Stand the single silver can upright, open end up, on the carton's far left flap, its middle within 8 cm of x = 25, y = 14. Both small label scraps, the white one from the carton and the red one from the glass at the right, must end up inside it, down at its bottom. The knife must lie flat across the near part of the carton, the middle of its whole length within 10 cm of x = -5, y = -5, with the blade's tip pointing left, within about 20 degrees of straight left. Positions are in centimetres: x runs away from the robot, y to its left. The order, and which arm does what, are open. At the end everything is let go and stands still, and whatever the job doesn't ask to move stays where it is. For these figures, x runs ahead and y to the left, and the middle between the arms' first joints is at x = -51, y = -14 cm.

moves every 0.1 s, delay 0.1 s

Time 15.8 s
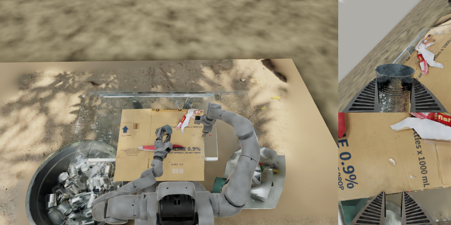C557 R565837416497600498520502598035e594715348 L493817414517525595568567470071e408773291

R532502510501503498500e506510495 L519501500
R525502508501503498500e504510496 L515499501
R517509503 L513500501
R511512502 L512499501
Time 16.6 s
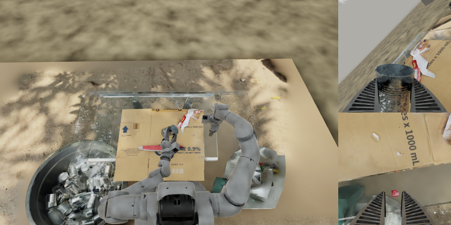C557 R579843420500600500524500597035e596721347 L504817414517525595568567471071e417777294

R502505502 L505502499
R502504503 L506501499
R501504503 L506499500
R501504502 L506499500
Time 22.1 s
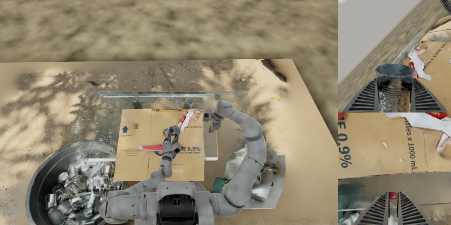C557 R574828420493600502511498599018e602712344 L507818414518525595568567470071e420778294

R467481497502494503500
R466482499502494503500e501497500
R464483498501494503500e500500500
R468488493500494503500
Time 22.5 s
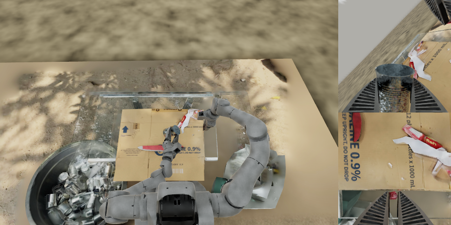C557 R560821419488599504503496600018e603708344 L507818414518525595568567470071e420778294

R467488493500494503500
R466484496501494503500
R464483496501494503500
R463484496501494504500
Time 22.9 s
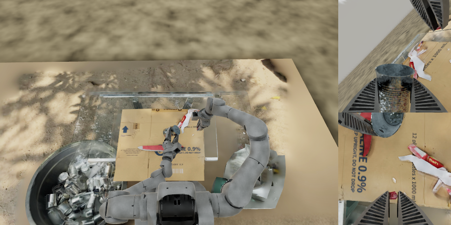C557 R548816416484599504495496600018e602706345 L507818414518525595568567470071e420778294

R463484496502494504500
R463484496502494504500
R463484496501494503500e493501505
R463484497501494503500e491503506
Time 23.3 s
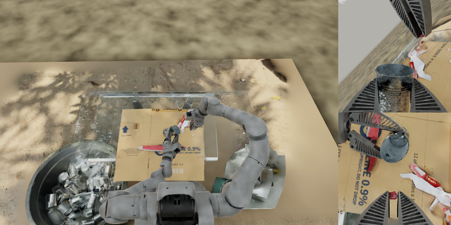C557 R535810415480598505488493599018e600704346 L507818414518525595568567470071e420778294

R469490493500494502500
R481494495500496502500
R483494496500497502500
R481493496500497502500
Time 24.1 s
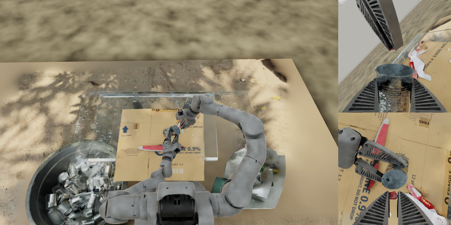C557 R520804413475597504479491597018e595704349 L507818414518525595568567470071e420778294

R491496497
R491496498
R491496498500498502500
R491496498
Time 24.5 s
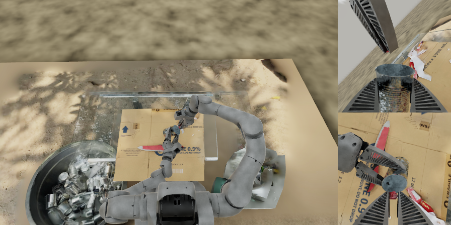C557 R517803413474597504478490597018e594704349 L507818414518525595568567470071e420778294

R492496498
R493497498
R496498499
R497498499
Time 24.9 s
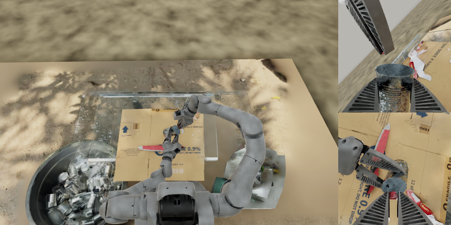C557 R515802412473596504477490597018e594704349 L507818414518525595568567470071e420778294

R497499499
R497499499
R498498499
R499499499
hold
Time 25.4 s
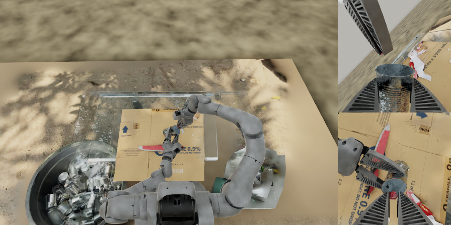C557 R515802412473596504477490597018e594704349 L507818414518525595568567470071e420778294

hold
R497510500
R494518500
R495516501
R496514501
R496514502
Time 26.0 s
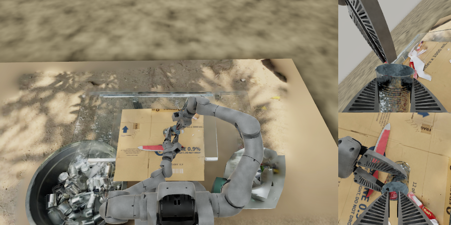C557 R513807412473596503477491597018e592706350 L507818414518525595568567470071e420778294

R496514501
R497512501
R498509502
R499508502
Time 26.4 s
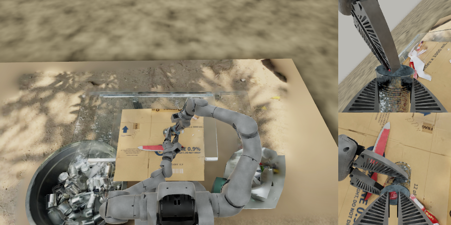C557 R511811412473596503477491597018e591709351 L507818414518525595568567470071e420778294

R500508502
R500508502
R500508503
R500507503
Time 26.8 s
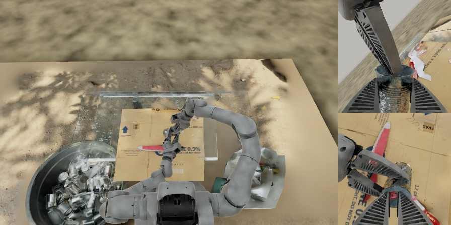C557 R511813412472596503477491597018e590710351 L507818414518525595568567470071e420778294

R501505502
R501503502
R502502502
R502502502
R502502502
R501502502
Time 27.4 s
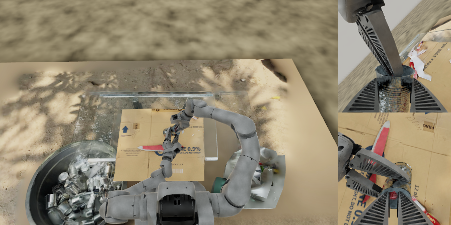C557 R511814412473596503477491597018e590710351 L507818414518525595568567470071e420778294

hold
hold
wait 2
R501500501500500500507
R501500501500500500507
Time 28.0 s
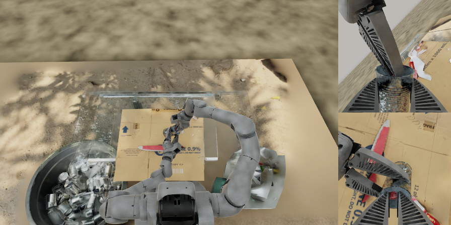C557 R511814412473596503477490597018e590711351 L507818414517525595568567470071e420778294

R501500501500500500506
R500499501
hold
hold
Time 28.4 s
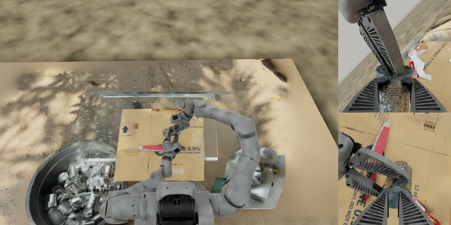C557 R511815412473596503477491597022e590710351 L506818414517525595568567470071e420778294

R505485501
R509470500
R522479501501495497500
R532495503501489494500
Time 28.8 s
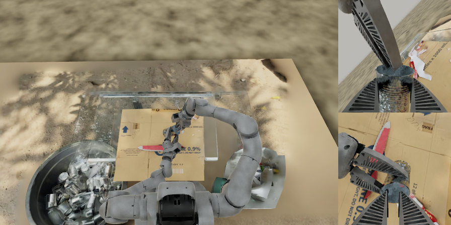C557 R515808413474597503474490596023e592708350 L506818414517525595568567470071e420778294

R522502502500492495500
R516509503500493496500
R520520502500490495500
R524526501500489494500 L500500500500500500504
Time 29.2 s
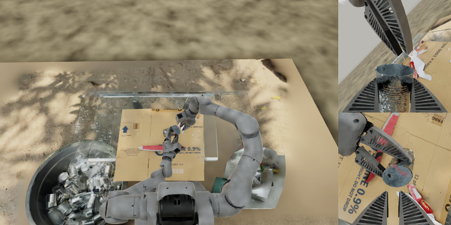C557 R524813415481598502460491591023e592708350 L507818414517525595568567470071e420778294

R523526501500489494500
R524526501500489494500 L500500500500500500490
R524526501500489494500
R524527500499489493500
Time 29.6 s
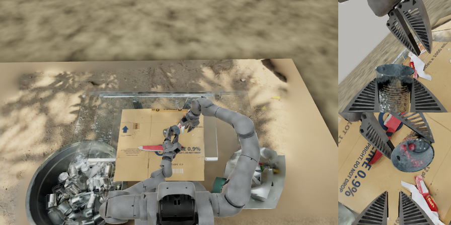C557 R534823417490599502446493584023e591712351 L507818414517525595568567470071e420778294

R523526500499489493500
R520523500500490495500 L500500500500500500504
R513516499500494497500 L500500500500500500490
R507515500499497498500 L500500500500500500493
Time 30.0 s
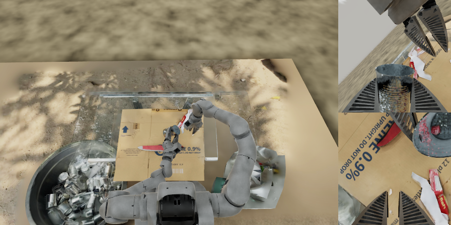C557 R543832418497600501435497576023e588716351 L507818414517525595568567470071e420778294

R504515500499498498500 L500500500500500500493
R504516498500498499500 L500500500500500500493
R503513498
R503510499499499499500
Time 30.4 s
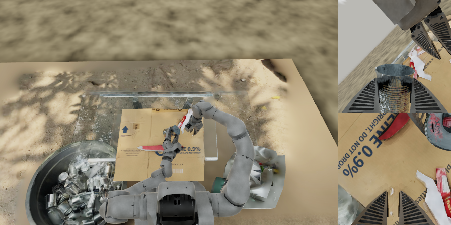C557 R544837418498600501433498575023e586720351 L507818414517525595568567470071e420778294

R502508499
R501507498499499499500
R502506498
R502506499500499500500
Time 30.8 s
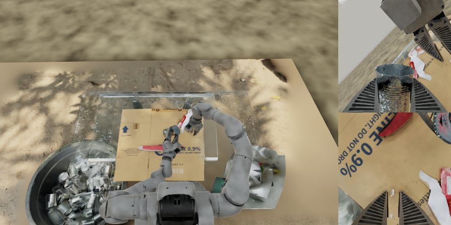C557 R545840419499600501433499574023e585722351 L507818414517525595568567470071e420778294

R502506499
R502504499
R502502499
hold
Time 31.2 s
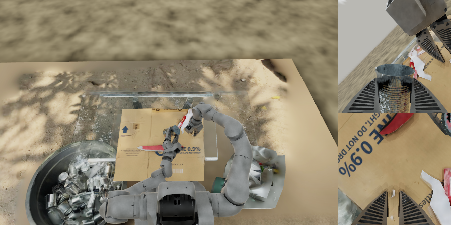C557 R545842419499600501432499573023e585723351 L507818414517525595568567470071e420778294

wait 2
R501502499500499499494
R501505498500497499494
R499504498
R499503499
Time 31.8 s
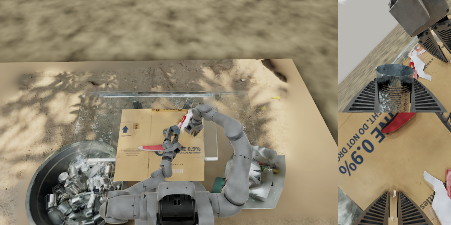C557 R546843418500600501430499572017e585723351 L507818414517525595568567470071e420778294

R500503500
R500503500
R499503500
R499503500
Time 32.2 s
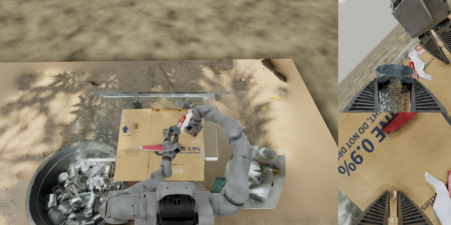C557 R546844418500600501430499572017e585724351 L507818414517525595568567470071e420778294

R499503500
R500501499
hold
hold
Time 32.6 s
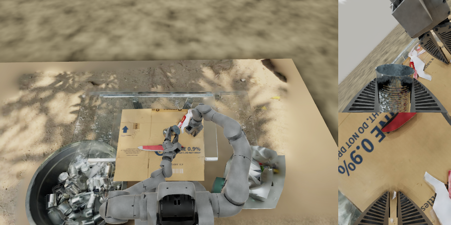C557 R546844418500600501430499571016e584724351 L507818414517525595568567470071e420778294

hold
hold
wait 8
R500501499499500500492
R500501499499500500492
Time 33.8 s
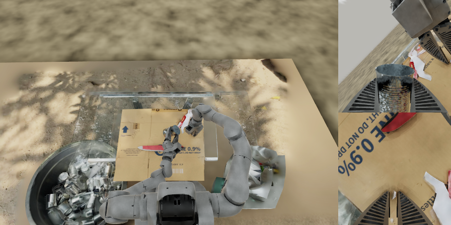C557 R546844418500600501430499571012e584724351 L507818414517525595568567470071e420778294

R500501498
R499499497
R499499497
R499500497
R499500498
R499499498
R499499498
R499500498
R499500498
hold
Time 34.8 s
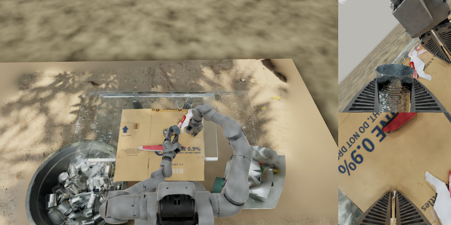C557 R546844418500600501430500571008e585724351 L507818414517525595568567470071e420778294

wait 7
R499497499
R499494499
R499484501501501502500
R499476502501502504500
R499466504501503506500
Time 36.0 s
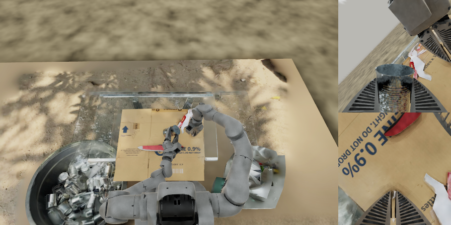C557 R545841417499600500430499571008e587721351 L507818414517525595568567470071e420778294

R497460504501503506500
R489459502502502506500
R482461501502502506500
R475466500501502506500
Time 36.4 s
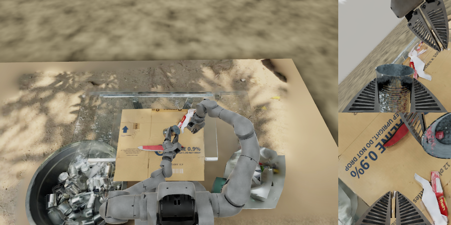C557 R541826416490599501433493574008e593713349 L507818414517525595568567470071e420778294

R472470499501502506500
R469473498501502506500
R469473498502502506500
R468474498502502506500
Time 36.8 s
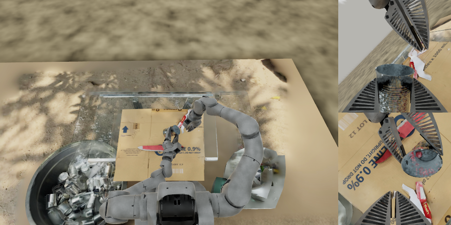C557 R530815414482598501435487575008e595708349 L507818414517525595568567470071e420778294

R468473498501503506500
R468473498501503506500
R468473498502502506500
R481483501502501504500
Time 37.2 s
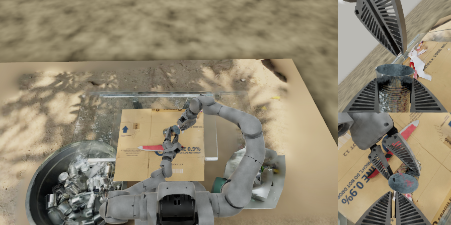C557 R517806411474597502439482577008e595704349 L507818414517525595568567470071e420778294

R493493503
R499497503
R499498503
R499498503
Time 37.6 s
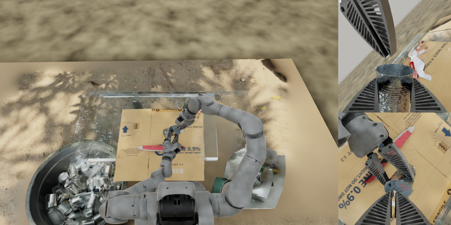C557 R516804411473596503439481577008e596703348 L507818414517525595568567470071e420778294

R498498503
R499498503
R499498502
hold
